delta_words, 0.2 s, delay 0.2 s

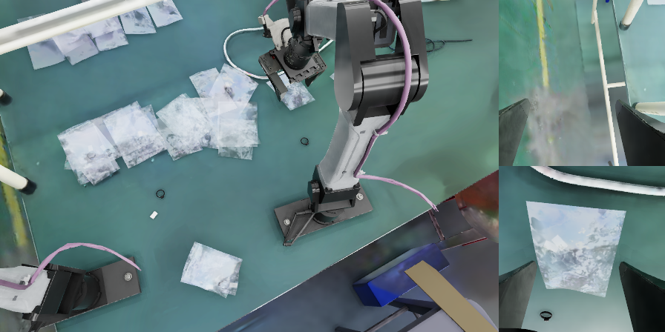R 120 677 495, -14 97 20, 84 1 54, 86. L -667 389 180, -29 55 79, 94 2 34, 87. Camera 709, 1 92 38, 100 -1 0

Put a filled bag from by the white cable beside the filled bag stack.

R left 1 down 14 near 1 tipright 1 open 1 L right 0 tipaway 0
